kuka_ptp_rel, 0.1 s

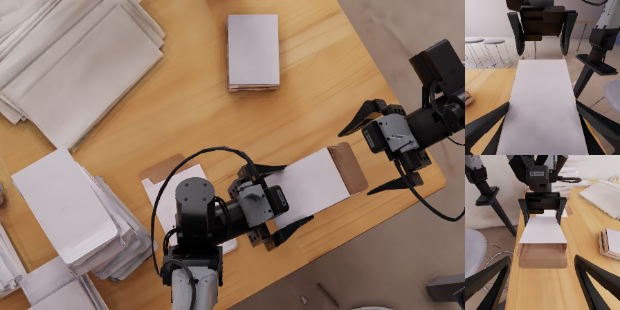R joints 0 94 56 -43 -58 -78, 296 -168 128, 9 85 -52, 99 -11 -1, 98. L joints -32 123 60 32 62 27, 311 -57 81, -13 -96 -23, -99 13 2, 86. Camera 206 120 1264, 17 -11 -98, -52 -86 0

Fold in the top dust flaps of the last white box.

R: PTP_REL {A1 -0.32, A2 0.46, A3 -0.52, A4 0.12, A5 -0.70, A6 -0.55}
R: GRIP(98.2)
L: PTP_REL {A1 0.00, A2 0.00, A3 0.00, A4 -0.02, A5 0.00, A6 0.06}
L: GRIP(83.0)
